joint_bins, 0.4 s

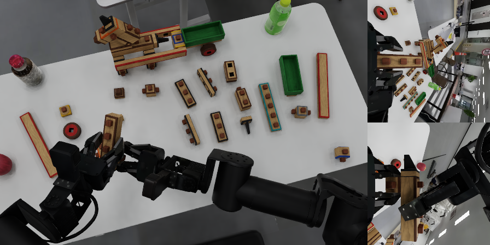R joints -29 -18 66 -89 -1 4 -1, 442 174 183, 52 84 -16, 77 -38 51, 31. L joints -25 74 -50 -125 79 15 15, 462 171 243, 71 -51 -48, -51 -85 16, 49. Camera 239 46 1045, 27 -7 -96, -25 -97 0

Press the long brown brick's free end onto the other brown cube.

128 128 128 128 128 128 128 0 127 128 128 129 129 130 127 0
